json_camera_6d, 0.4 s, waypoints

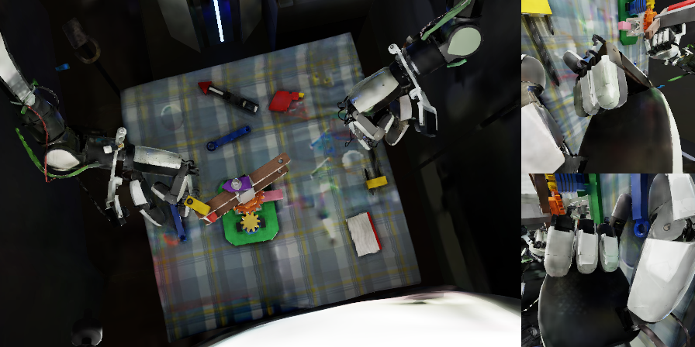R -169 80 1096, 16 64 75, -96 29 -4, 27, tips 39 102 72, 40 49 77, 22 77 8, 37 76 -6, 51 75 -20. L 224 -62 1079, 7 44 90, -97 24 -5, 25, tips 45 -95 68, 42 -43 69, 27 -70 9, 41 -69 -5, 55 -66 -17. Camera 1104, 0 -20 -98
{"right": {"position": [-0.169, 0.080, 1.096], "rotation": [0.246, 0.713, -0.657, -0.956, 0.292, -0.041], "gripper": 0.027, "thumb": [0.039, 0.102, 0.072], "index": [0.040, 0.049, 0.077], "middle": [0.022, 0.077, 0.008], "ring": [0.037, 0.076, -0.006], "little": [0.051, 0.075, -0.020]}, "left": {"position": [0.224, -0.062, 1.079], "rotation": [0.239, 0.864, -0.443, -0.969, 0.244, -0.047], "gripper": 0.025, "thumb": [0.045, -0.095, 0.068], "index": [0.042, -0.043, 0.069], "middle": [0.027, -0.070, 0.009], "ring": [0.041, -0.069, -0.005], "little": [0.055, -0.066, -0.017]}}

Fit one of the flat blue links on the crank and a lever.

{"right": {"position": [-0.169, 0.082, 1.098], "rotation": [0.246, 0.717, -0.652, -0.957, 0.288, -0.045], "gripper": 0.024, "thumb": [0.039, 0.101, 0.072], "index": [0.040, 0.049, 0.077], "middle": [0.022, 0.077, 0.008], "ring": [0.037, 0.076, -0.006], "little": [0.051, 0.075, -0.020]}, "left": {"position": [0.224, -0.063, 1.080], "rotation": [0.245, 0.860, -0.447, -0.967, 0.250, -0.049], "gripper": 0.031, "thumb": [0.045, -0.093, 0.067], "index": [0.042, -0.043, 0.069], "middle": [0.027, -0.070, 0.009], "ring": [0.041, -0.069, -0.005], "little": [0.055, -0.066, -0.017]}}
